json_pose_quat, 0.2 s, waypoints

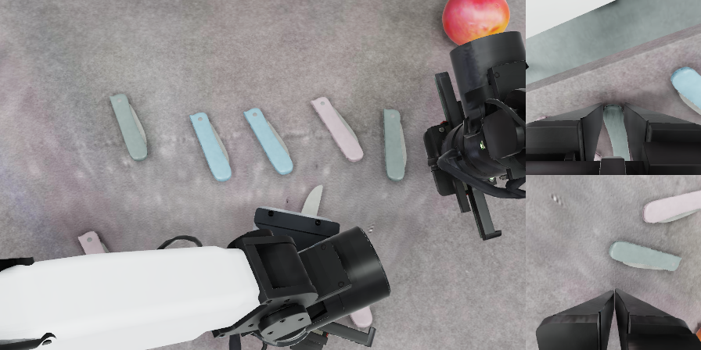R 321 -222 34, 29 8 -95, 92 25 30, 2. L 163 -53 13, 17 -9 -98, 34 94 -3, 19. Camera 2 -15 723, 41 -2 -91, -1 -100 2
{"right": {"position": [0.321, -0.222, 0.034], "rotation": [0.095, 0.602, 0.783, 0.122], "gripper": 0.002}, "left": {"position": [0.163, -0.053, 0.013], "rotation": [0.093, 0.173, 0.980, -0.032], "gripper": 0.019}}

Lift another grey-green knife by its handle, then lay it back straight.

{"right": {"position": [0.321, -0.222, 0.035], "gripper": 0.017}, "left": {"gripper": 0.000}}
